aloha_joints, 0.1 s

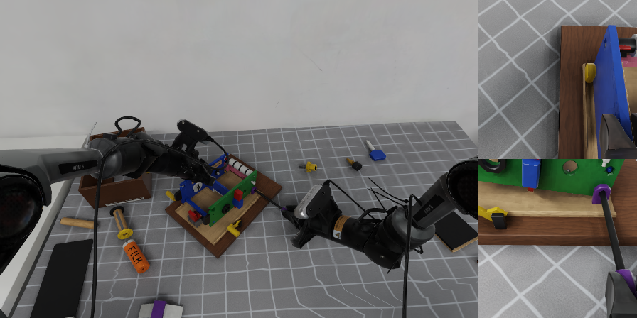R joints 26 120 -31 -23 -57 2, 332 -64 35, 57 65 -50, 75 -67 -1, 11. L joints -14 111 -61 -54 20 72, 424 134 88, 44 -40 -80, -66 -75 1, 9. Camera 11 38 597, 66 2 -75, 0 -100 -3
[-0.246, 1.942, -1.070, -0.939, 0.350, 1.249, 0.09, 0.450, 2.101, -0.549, -0.397, -0.990, 0.031, 0.11]

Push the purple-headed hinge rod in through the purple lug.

[-0.246, 1.942, -1.070, -0.939, 0.350, 1.251, 0.00, 0.460, 2.104, -0.577, -0.392, -0.964, 0.046, 0.00]
